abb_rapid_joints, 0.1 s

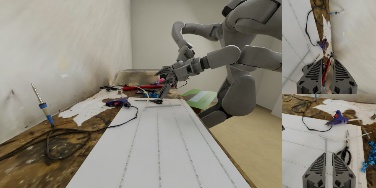R joints 37 -3 -127 -129 149 19 -56, 354 138 82, 40 25 -88, 51 -86 -1, 28. L joints 133 -8 -35 -159 -129 32 35, 349 241 225, 90 -24 -37, 38 0 93, 46. Camera 176 886 327, 39 -88 -28, -91 -41 -1
T_ROB_R: MoveAbsJ [36.7,-2.9,-126.6,-129.0,149.3,19.4,-56.1], vmax, fine, tool0;
T_ROB_R: g_MoveTo 27.6;
T_ROB_L: MoveAbsJ [133.4,-8.4,-35.3,-159.3,-129.5,31.6,34.7], vmax, fine, tool0;
T_ROB_L: g_MoveTo 45.9;

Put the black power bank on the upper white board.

T_ROB_R: MoveAbsJ [42.3,-10.1,-129.3,-132.7,152.1,18.5,-52.6], vmax, fine, tool0;
T_ROB_R: g_MoveTo 37.0;
T_ROB_L: g_MoveTo 44.7;
